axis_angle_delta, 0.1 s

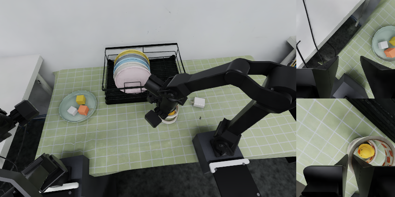R 189 -114 74, 15 9 -98, 55 -83 1, 6. L 164 420 189, 26 22 -94, 62 -79 -1, 44. Camera -125 2 711, 54 -9 -84, -17 -98 -1

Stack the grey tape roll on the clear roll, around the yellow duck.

right position: 0.0 -0.6 -0.1; rotation: 0.41 -0.91 -0.06 0.2; gripper: 0.0
left position: 0.0 0.0 0.0; rotation: 0.07 0.87 0.50 0.1; gripper: 4.5
